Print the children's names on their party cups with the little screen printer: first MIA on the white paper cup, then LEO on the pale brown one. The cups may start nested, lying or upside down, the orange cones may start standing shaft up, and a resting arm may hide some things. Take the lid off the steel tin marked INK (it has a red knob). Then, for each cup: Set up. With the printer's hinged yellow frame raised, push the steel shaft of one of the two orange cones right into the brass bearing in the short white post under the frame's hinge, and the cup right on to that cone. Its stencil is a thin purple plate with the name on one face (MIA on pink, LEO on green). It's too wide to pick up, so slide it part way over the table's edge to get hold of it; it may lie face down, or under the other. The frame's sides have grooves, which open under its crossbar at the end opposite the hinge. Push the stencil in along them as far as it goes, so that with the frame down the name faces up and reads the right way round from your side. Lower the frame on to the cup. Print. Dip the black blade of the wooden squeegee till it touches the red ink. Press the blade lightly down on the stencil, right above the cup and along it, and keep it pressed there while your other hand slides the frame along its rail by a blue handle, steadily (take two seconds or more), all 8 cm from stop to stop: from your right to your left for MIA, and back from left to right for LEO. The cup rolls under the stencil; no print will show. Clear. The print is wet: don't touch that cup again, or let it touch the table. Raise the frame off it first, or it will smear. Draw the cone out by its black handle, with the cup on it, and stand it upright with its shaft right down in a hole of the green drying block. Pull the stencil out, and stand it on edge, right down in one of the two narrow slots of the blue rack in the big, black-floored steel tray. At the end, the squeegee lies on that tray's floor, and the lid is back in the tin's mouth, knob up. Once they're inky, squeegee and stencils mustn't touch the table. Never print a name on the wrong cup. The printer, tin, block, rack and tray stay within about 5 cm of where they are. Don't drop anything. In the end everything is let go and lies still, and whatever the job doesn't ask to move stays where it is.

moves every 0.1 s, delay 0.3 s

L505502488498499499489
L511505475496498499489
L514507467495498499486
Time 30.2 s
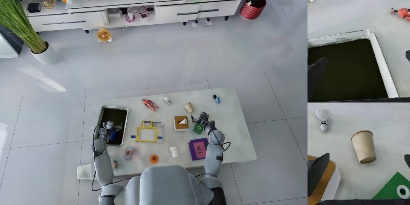C565 R588830378475556579595497532101e584791232 L424834365515558580598501480101e440790217

L513506467496498499492e500492468
L510506468496498500491e496490467
L512508466495500501494
L514507466496501500493
L513507467496501500495
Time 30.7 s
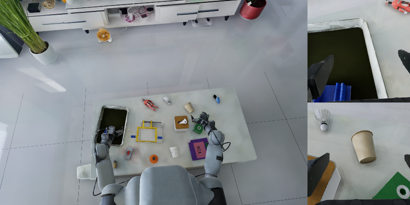C565 R588830378475556579595497532101e584791232 L428836353514562577599498484084e442788208

L511508466496500500494e495486470
L511507467496500501500e491483470
L513508465495502501494
L514507466495502501500
L512507467495502501493
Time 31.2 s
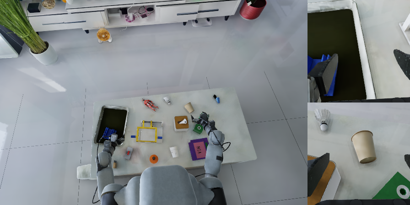C565 R588830378475556579595497532101e584791232 L434840335513568572599498484074e441782193

L512508467496501501495e493481475
L512508467496501501493e491479474
L513509465496503502500
L512508466497503502493
L511508466497502502495
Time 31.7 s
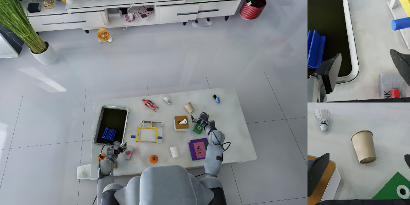C565 R588830378475556579595497532101e584791232 L439843321513573567598498482066e440775182

L507505479
L506505482499501500493e491484487
L505505481500502501494e489481486
L507507476
L505504486
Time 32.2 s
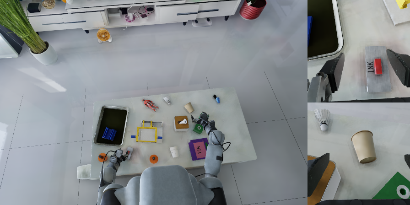C565 R588830378475556579595497532101e584791232 L443846307514576563598500479058e439766172

L503503490500501500489
L503502490501501500490e493489493
L502504488501501500493e492488493
L502505489
L502505490
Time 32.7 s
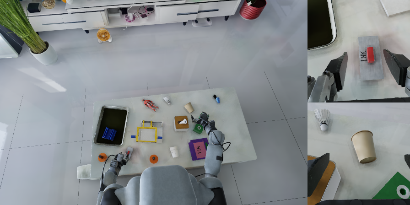C565 R588830378475556579595497532101e584791232 L445848300515576564597501477044e437760167

L502503491
L502503491
L502503492e494492496
L501502495e493494498
L501501497
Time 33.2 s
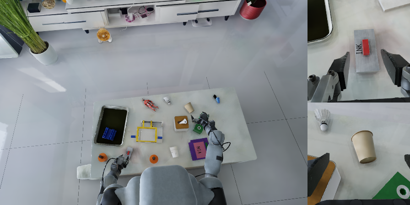C565 R588830378475556579595497532101e584791232 L446849296515575564597501476043e435757164

hold
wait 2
L503511508
L504519514
L503517514
L502514511
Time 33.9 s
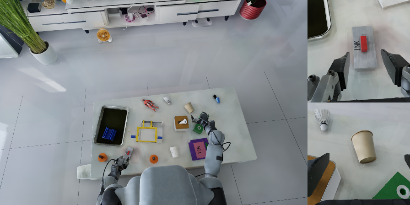C565 R588830378475556579595497532101e584791232 L447850295515576564597501476043e434756164

L502513510
L502512510
L502509508
L501507506
L501506505e495504506
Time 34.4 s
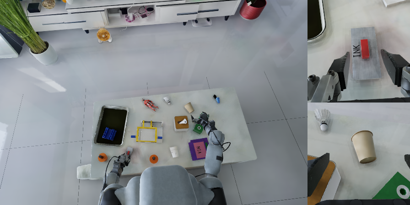C565 R588830378475556579595497532101e584791232 L448857300515576564597501476043e434762169

L501506506e494504506
L502506506
L502506506
L501505505
L500503503501500500460
